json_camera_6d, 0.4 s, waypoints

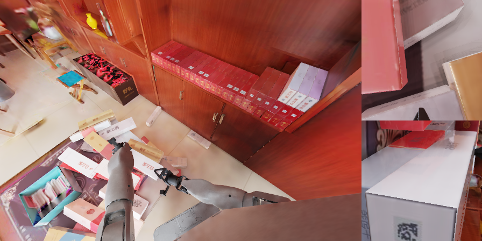R -141 341 884, -86 -16 48, -28 -65 -71, 89. L -404 214 951, -36 25 90, 63 -65 43, 0. Base. Head -26 55. Camera 998, 0 -57 -82
{"right": {"position": [-0.141, 0.341, 0.884], "rotation": [-0.424, 0.743, -0.518, -0.276, -0.651, -0.707], "gripper": 0.089}, "left": {"position": [-0.404, 0.214, 0.951], "rotation": [-0.689, -0.721, -0.076, 0.629, -0.646, 0.433], "gripper": 0.000}, "base": [0.000, 0.000, 0.000], "head": [-0.455, 0.964]}

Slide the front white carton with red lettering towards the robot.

{"right": {"position": [-0.141, 0.341, 0.884], "rotation": [-0.426, 0.743, -0.516, -0.278, -0.650, -0.707], "gripper": 0.089}, "left": {"position": [-0.396, 0.225, 0.952], "rotation": [-0.692, -0.720, -0.056, 0.632, -0.641, 0.436], "gripper": 0.000}, "base": [0.000, 0.000, 0.000], "head": [-0.455, 0.965]}
